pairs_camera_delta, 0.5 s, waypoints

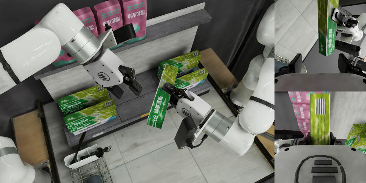R 98 -3 754, -76 -56 33, -1 51 86, 39. L -23 4 669, 60 64 48, 70 -13 -70, 73. Camera 1070, 1 -51 -86

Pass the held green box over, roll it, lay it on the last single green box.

R: position x=+14 y=+1 z=+10 rotation rx=-5.3 ry=+7.7 rz=-2.0 grip=-13 | L: position x=-6 y=-3 z=-3 rotation rx=+3.5 ry=-0.5 rz=+6.1 grip=-7
